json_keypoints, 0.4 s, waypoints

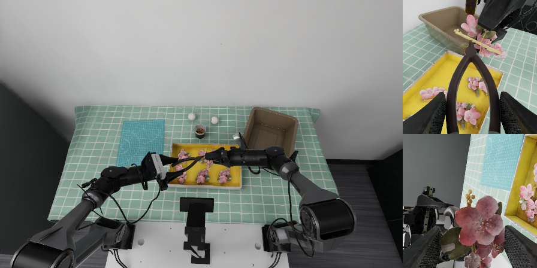R 237 -48 215, 13 93 -35, 19 -37 -91, 58. L 201 74 217, 36 -86 -38, -91 -42 9, 49. Camera -91 -25 926, 52 2 -86, 2 -100 -1
{"right": {"points": [221.1, -159.2, 256.8, 229.4, -33.5, 250.4, 243.9, -62.2, 179.5]}, "left": {"points": [158.0, 177.0, 261.6, 169.7, 60.0, 219.5, 232.2, 88.7, 213.6]}}

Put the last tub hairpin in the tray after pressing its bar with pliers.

{"right": {"points": [223.1, -161.1, 256.8, 234.2, -37.6, 244.8, 246.6, -62.4, 184.5]}, "left": {"points": [151.8, 194.7, 251.2, 171.8, 83.0, 204.8, 217.5, 103.7, 202.0]}}
